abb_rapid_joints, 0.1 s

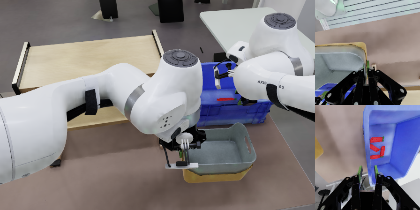R joints 9 -21 -5 -138 -9 132 -74, 498 -396 186, 26 -3 -97, 96 -11 26, 43. L joints -50 11 -10 -100 0 116 128, 317 -148 176, -1 -8 -100, 12 99 -8, 7. Camera -69 -11 806, 68 -11 -73, -16 -99 0
T_ROB_R: MoveAbsJ [8.7,-20.6,-5.1,-137.6,-9.2,132.2,-73.9], vmax, fine, tool0;
T_ROB_R: g_MoveTo 42.7;
T_ROB_L: MoveAbsJ [-50.0,11.1,-9.6,-100.3,-0.2,115.5,127.6], vmax, fine, tool0;
T_ROB_L: g_MoveTo 6.6;

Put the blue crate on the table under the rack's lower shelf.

T_ROB_R: MoveAbsJ [8.7,-20.6,-5.1,-137.6,-9.1,132.2,-73.9], vmax, fine, tool0;
T_ROB_R: g_MoveTo 42.1;
T_ROB_L: MoveAbsJ [-49.7,9.8,-9.6,-101.1,-0.8,115.0,128.0], vmax, fine, tool0;
T_ROB_L: g_MoveTo 0.1;
